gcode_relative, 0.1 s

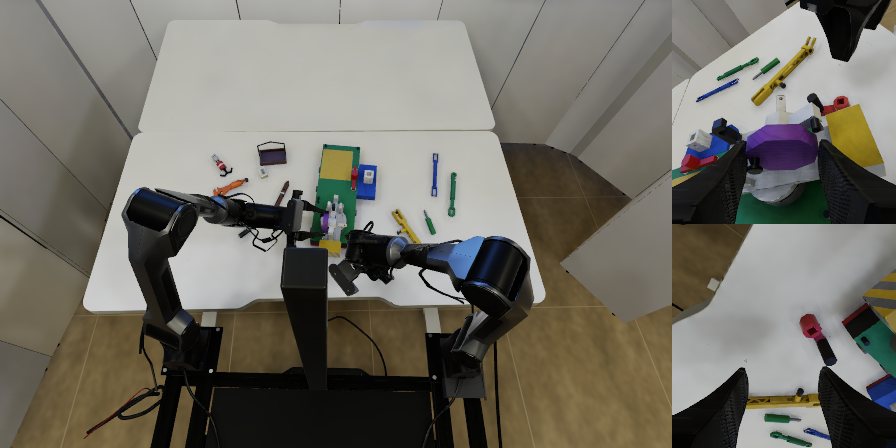R 200 -105 97, 30 -16 -94, 75 65 13, 48. L 291 20 118, 17 -89 -43, -86 8 -50, 48. Camera -198 -17 968, 50 0 -87, 3 -100 2

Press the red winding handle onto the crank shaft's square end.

T1 G91 G1 X-1.7 Y1.5 Z-3.9 A-3.1 B-2.1 C4.7 S37.8
T2 G91 G1 X0.0 Y0.0 Z0.0 A0.0 B0.0 C0.0 S37.2
